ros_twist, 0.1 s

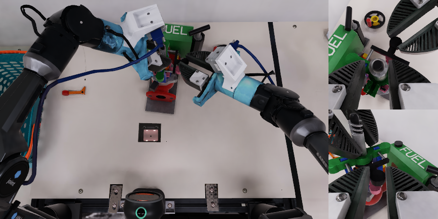R 388 -70 180, 58 74 -33, 79 -62 0, 20. L 405 -7 193, 21 -64 -74, -95 -31 0, 31. Camera 106 -15 709, 28 1 -96, 0 -100 -1

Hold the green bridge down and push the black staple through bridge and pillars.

right_twist: {linear: {x: 0.000, y: 0.000, z: 0.000}, angular: {x: 0.00, y: 0.00, z: 0.00}}
right_gripper: {position: 0.000}
left_twist: {linear: {x: 0.000, y: 0.000, z: 0.000}, angular: {x: 0.00, y: 0.00, z: 0.00}}
left_gripper: {position: 0.031}
